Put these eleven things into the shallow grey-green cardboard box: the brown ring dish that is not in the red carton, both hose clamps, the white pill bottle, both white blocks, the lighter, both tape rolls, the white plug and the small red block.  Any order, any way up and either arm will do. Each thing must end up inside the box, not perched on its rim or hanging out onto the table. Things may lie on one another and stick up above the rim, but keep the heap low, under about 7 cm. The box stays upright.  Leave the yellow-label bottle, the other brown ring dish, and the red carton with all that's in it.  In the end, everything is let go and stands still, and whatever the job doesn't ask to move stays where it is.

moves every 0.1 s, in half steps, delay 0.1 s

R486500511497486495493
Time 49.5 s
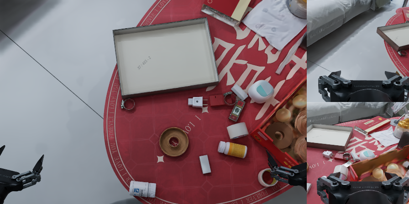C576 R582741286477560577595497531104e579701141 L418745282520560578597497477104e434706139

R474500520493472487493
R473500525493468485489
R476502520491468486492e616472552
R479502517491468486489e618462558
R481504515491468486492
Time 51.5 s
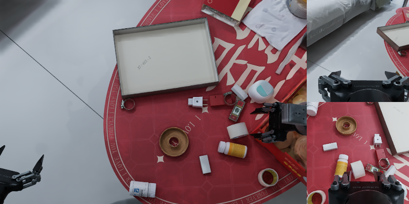C576 R563749297463592510504491599053e639637225 L418745282520560578597497477104e434706139

R495526503493472485500
R496518501494482491500
R498516500497488495500
R498514500497488495500
R498512500497490495500
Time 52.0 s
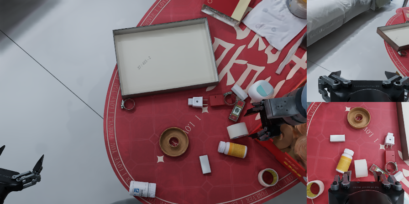C576 R562754297471596499485497599053e631627243 L418745282520560578597497477104e434706139

R498512502497490497500
R498514500497490497500
R498512500499490494500
R498508500499492496500
hold
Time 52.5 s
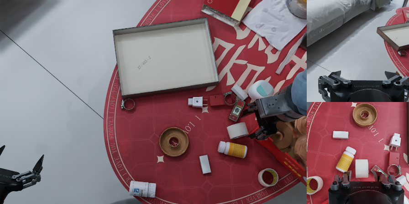C576 R561757297475597494476500597053e626626250 L418745282520560578597497477104e434706139

hold
hold
hold
R498516498
R494534499
R493540495
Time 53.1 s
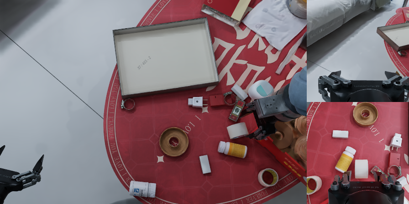C576 R560759298475597494475500597053e625626252 L418745282520560578597497477104e434706139

R491538496
R491532498
R493524497
R496518499
R498514500
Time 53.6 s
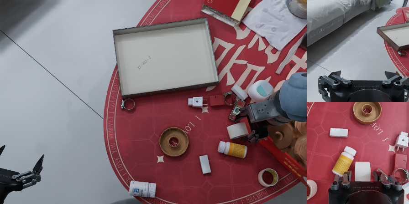C576 R558767297475597494475500597053e623630257 L418745282520560578597497477104e434706139

R498506502500500500460
R498502502500498500460
R498500500500500500460
R500500500500500500466
R500500500500500500466
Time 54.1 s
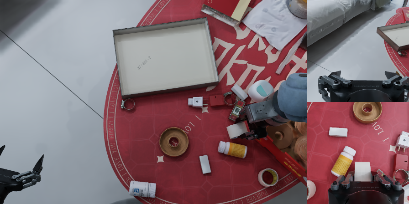C576 R558769297475597493474500597034e623630258 L418745282520560578597497477104e434706139

R500500500500500500466
R500488500
R500474500
R500456500
R500448500
R498456500
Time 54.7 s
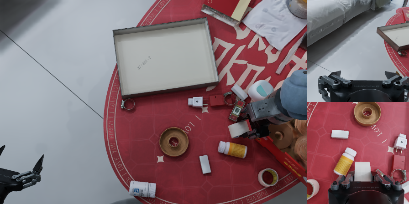C576 R558763297475597493474500597034e624628256 L418745282520560578597497477104e434706139

R500470500
R502486498
R500496500
hold
hold
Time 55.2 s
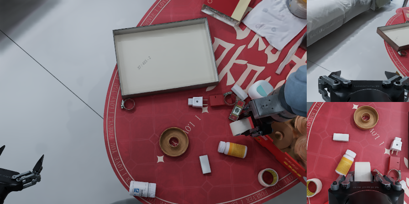C576 R558757297475597494474500597034e625625253 L418745282520560578597497477104e434706139

R490486519
R477474542
R469478564
R470490566
R468496567
R466498569
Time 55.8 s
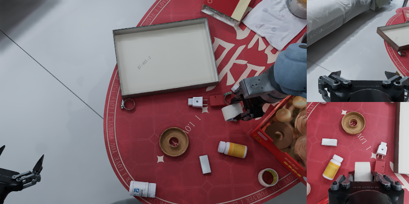C576 R551753308475597493474500597034e618624261 L418745282520560578597497477104e434706139

R468500569
R468500567
R468500567
R466500569
R468500569
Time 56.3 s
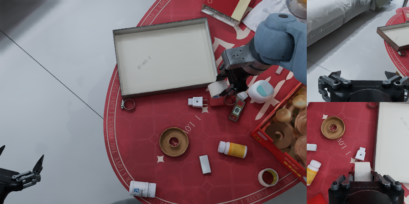C576 R543753325475597493474500597034e607626274 L418745282520560578597497477104e434706139

R468498569
R468500569
R466500569
R481524543
R496542517
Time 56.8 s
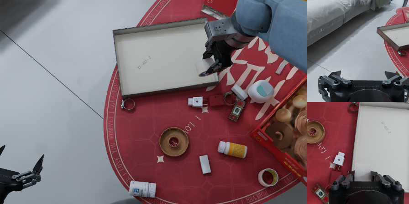C576 R534754340475597493474500596034e595630283 L418745282520560578597497477104e434706139

R504548499
R500526500
R500520502
R501522504e503520503
R500524500e503522503
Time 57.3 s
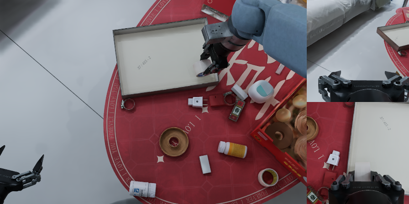C576 R534762341475597494474500597034e593636285 L418745282520560578597497477104e434706139

R498518500
R500512502
R500512502
R498512502
R498512502
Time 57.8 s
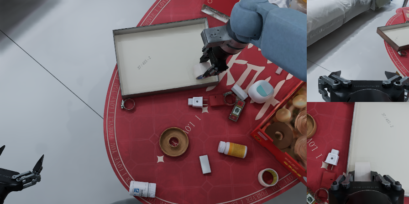C576 R534766341475597493474500597034e593639286 L418745282520560578597497477104e434706139

R498512502
R500508502500500500514
R500502502500500500510
R500500500500500500508
hold
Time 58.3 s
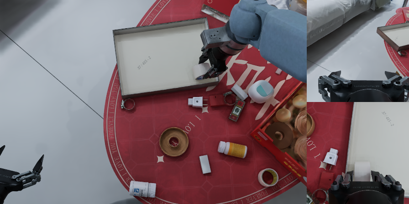C576 R534768341475597493474500597043e593640286 L418745282520560578597497477104e434706139

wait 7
R500472502
R500442502
R504426501
R506430492500498502500
R520450469500496502500
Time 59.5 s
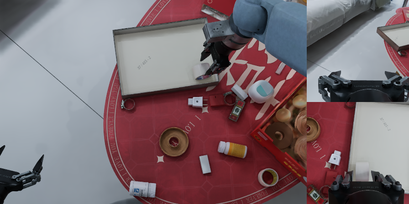C576 R535757341475597493474500597043e596634283 L418745282520560578597497477104e434706139

R530468452502494500500
R537486438500494498505
R537492436498492500505
R539496438498492500506
R540500440500492500500
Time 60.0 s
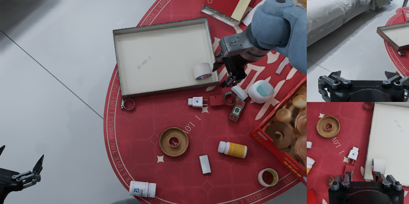C576 R543751328476597492468500595048e606627274 L418745282520560578597497477104e434706139

R537500438500492500505e551500454
R539500436500492500500e551502452
R535498437500490502505
R535498439498490502500
R537500438498490500505
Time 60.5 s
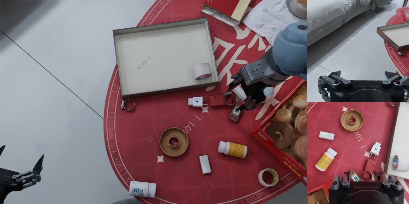C576 R554751313476597490460500592055e618626262 L418745282520560578597497477104e434706139

R537500438500490500500
R537500438500490500506
R537500436498490500500
R537500438498490500506
R538500440500490502500
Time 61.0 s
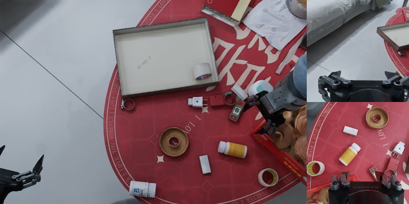C576 R564751298478597488452500588062e628627249 L418745282520560578597497477104e434706139

R535498439500490502500
R535498437500490500500
R533500439500492500500
R533502439498492502500
R531510440498492502500e531570409
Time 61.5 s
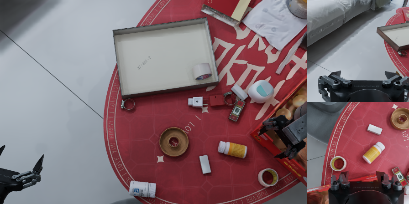C576 R575751282479597486444500583065e637634230 L418745282520560578597497477104e434706139

R528516442500494502500e525588402
R511510467
R503516477500496502500
R510526473
R509530465498496500500
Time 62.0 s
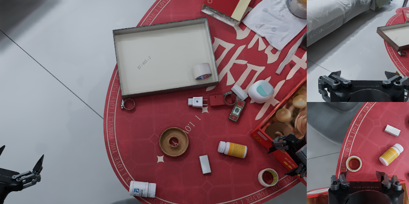C576 R581755271480597485439500580065e641648214 L418745282520560578597497477104e434706139

R502514481
R499514488e500510492
R498520490
R498522490
R501518494500498500500
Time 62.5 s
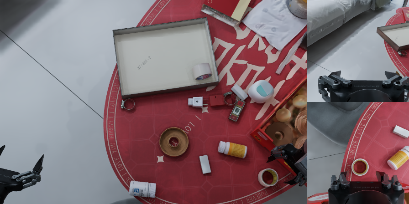C576 R581760267480597484438500579065e642653210 L418745282520560578597497477104e434706139

R501516494
R501514494
R503512493
R503512493
R501512496
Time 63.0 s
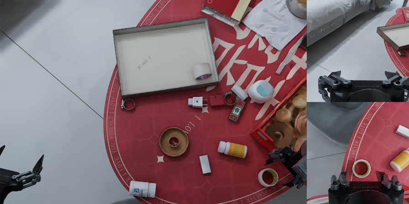C576 R581763266480597484437500578065e642650211 L418745282520560578597497477104e434706139

R501508496
R504504499
hold
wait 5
R495516497
R491530496
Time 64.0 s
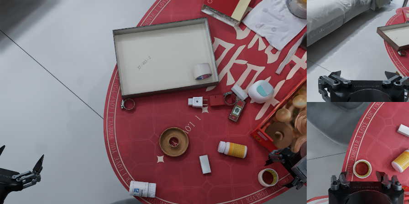C576 R580765266480597484438499578065e641649213 L418745282520560578597497477104e434706139

R495532489
R497528488
R496520493
R497516497
R500508500500500500460
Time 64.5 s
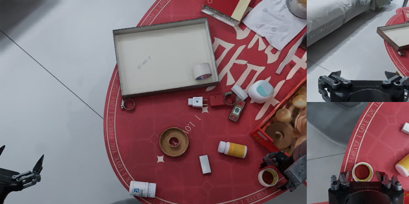C576 R579772264480597484437500578065e640641224 L418745282520560578597497477104e434706139

R500502500500500500460
R498498502500500500460
R498498502500500500460
R498498502500500500460
R500500502500500500460
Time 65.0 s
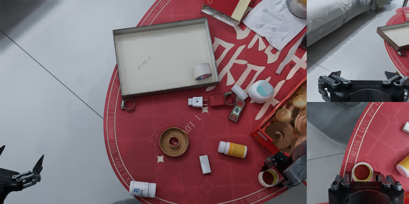C576 R579773264480597484437500578047e639641225 L418745282520560578597497477104e434706139

R500486500
R500472500
R496458501
R495448503
R491456506
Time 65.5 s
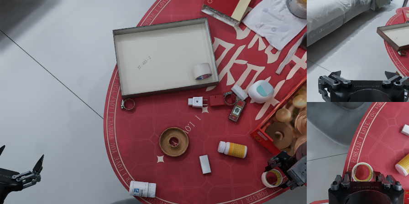C576 R580766263481597483437502578047e641645217 L418745282520560578597497477104e434706139

R492468508e501558451
R495484505
R497494505
hold
hold
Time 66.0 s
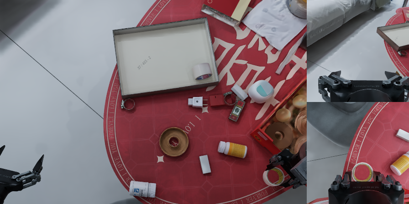C576 R579761264480597483437500578047e642655208 L418745282520560578597497477104e434706139

hold
hold
R487480515
R476460530500502500490
R473466545502504498490e480378601
R466482549e469394609
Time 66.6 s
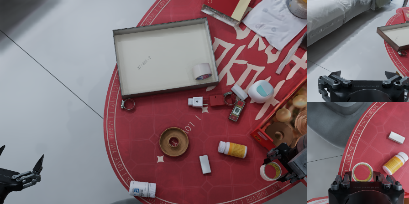C576 R575756269479596484439499579047e640644217 L418745282520560578597497477104e434706139

R468494550500504498490
R462500552
R463502553500506498490
R461502556500506498490
R461502556500506498490
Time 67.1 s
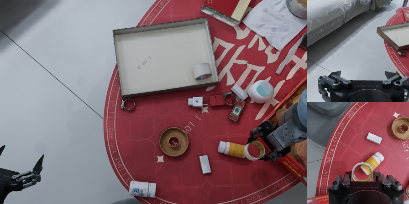C576 R564754282478596485442500582047e631627241 L418745282520560578597497477104e434706139

R461502556500506498490
R462502558500508500490
R460502558502508500490
R460504558502508500490
R459502556500506500490
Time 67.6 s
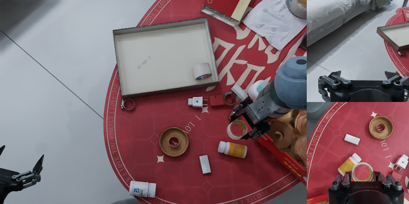C576 R553754296478597486447500585047e621625257 L418745282520560578597497477104e434706139

R462502558500508498490
R460502560500508498490
R460502558500508500490e467516542
R460502560502508500490e468518538
R458502559502508500490
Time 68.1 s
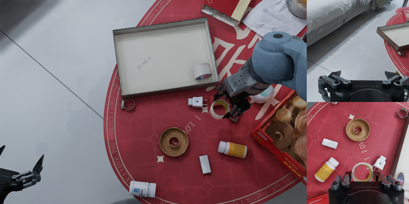C576 R542754310477597488453500588047e611626270 L418745282520560578597497477104e434706139

R457500557500508500490
R460502558500508500490
R460502560500506500490
R460502558500506500490
R458502561502506500490
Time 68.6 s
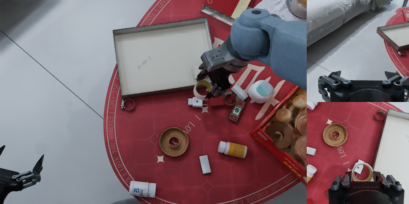C576 R531754324476596489458500591047e601630279 L418745282520560578597497477104e434706139

R458504559502506500490
R458506559500506500490
R462514558500506500490
R462522558500506500490
R475538536
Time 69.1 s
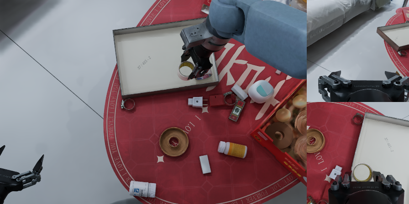C576 R520756338476597490462500593047e589635287 L418745282520560578597497477104e434706139

R488546519
R498544509
R499536504
R501530504
R502526500
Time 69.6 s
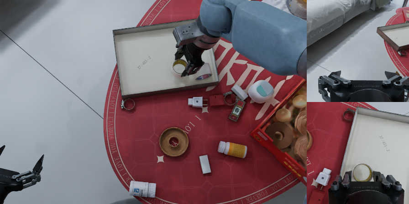C576 R517765342475596490463500593047e583642291 L418745282520560578597497477104e434706139

R502522500
R500518500
R500516502
R502514502
R502514502
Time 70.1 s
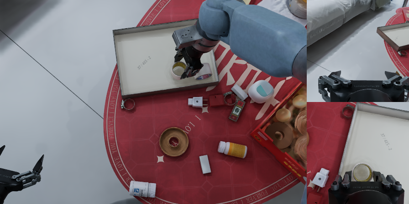C576 R517770342475596490464500593047e582645291 L418745282520560578597497477104e434706139

R500510500
R500508500500502500514e506512499
R500508500502502500510e506512499
R500506498500502500508
hold
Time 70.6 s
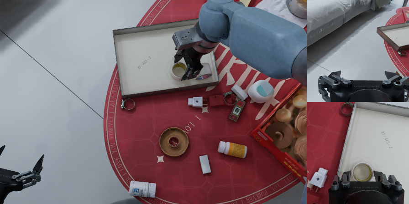C576 R517772342475597491464499593056e583646291 L418745282520560578597497477104e434706139

hold
hold
R500472500
R500444500
R503438493
R505452478
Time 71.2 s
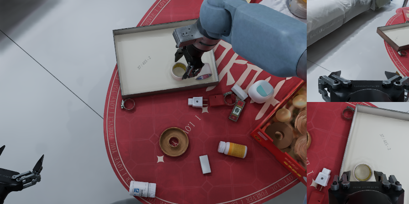C576 R518765342476597491465500594056e585643290 L418745282520560578597497477104e434706139

R512478452
R517492439500502500500
R523502427
R520502426498502498500
R521500428500504500505
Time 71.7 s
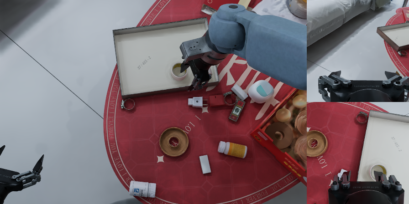C576 R522761329475597492467500594056e595636285 L418745282520560578597497477104e434706139

R521500428500504500505
R520500426498504500505
R519500428498504500500
R521500430
R519500428500504500500e545502463
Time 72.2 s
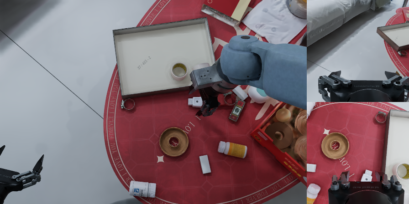C576 R527761312475597493471500596062e606634277 L418745282520560578597497477104e434706139

R519500428500506500505e545502461
R516500427498504500505
R519500428500504500500
R521500430
R518502426498504500500
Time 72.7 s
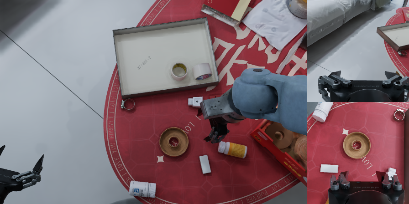C576 R532761295475597495476499597067e616634268 L418745282520560578597497477104e434706139

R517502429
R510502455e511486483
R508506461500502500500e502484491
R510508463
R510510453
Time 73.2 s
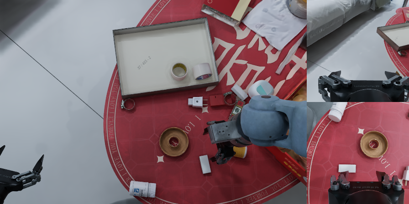C576 R536762283475597495479499598067e621632261 L418745282520560578597497477104e434706139

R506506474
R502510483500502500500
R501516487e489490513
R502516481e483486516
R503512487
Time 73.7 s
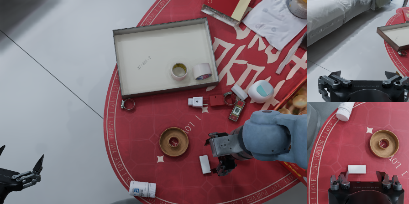C576 R537765277474597495480499598067e622633260 L418745282520560578597497477104e434706139

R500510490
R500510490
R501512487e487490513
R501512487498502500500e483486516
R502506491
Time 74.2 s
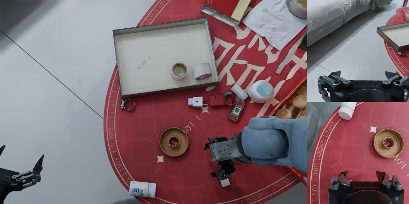C576 R537767274474597495480500598067e620632263 L418745282520560578597497477104e434706139

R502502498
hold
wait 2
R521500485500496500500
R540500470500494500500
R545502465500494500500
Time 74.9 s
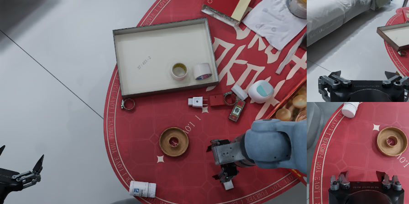C576 R540768272474597495479500598067e620630262 L418745282520560578597497477104e434706139

R537500471500494500500
R529498475498496498500e510484479
R515498486e500486492
R514500491500498500500
R516500488
